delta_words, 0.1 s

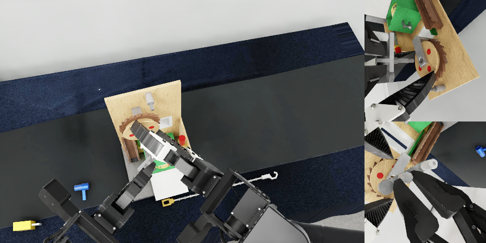R -91 772 366, -67 26 69, -47 -87 -13, 84. L -74 770 263, 46 38 80, 48 -87 13, 16. Camera 1007, 0 90 44, 100 0 0

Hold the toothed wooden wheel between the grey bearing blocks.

R tipaway 0 close 8 L left 2 away 9 tipright 1 close 16
